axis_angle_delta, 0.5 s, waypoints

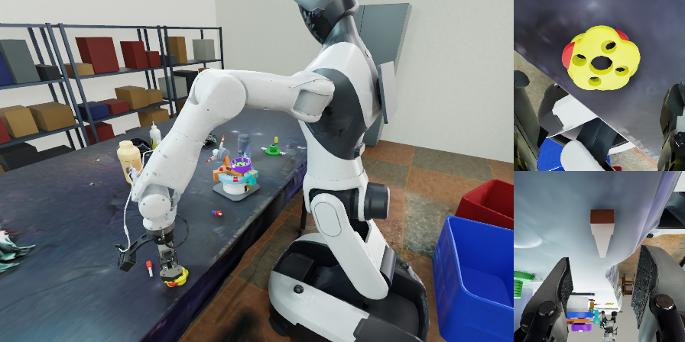R 198 -624 61, 3 47 -88, -100 6 0, 46. L 239 652 59, 0 0 -100, 83 -55 0, 91. Camera -279 985 684, 46 -75 -47, -85 -53 0

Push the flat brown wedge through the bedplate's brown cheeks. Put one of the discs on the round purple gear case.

right position: 0.1 2.1 -4.6; rotation: 0.04 -0.03 -1.00 0.6; gripper: 4.5
left position: 0.2 -0.1 -4.2; rotation: 0.78 -0.16 -0.60 0.9; gripper: 9.2
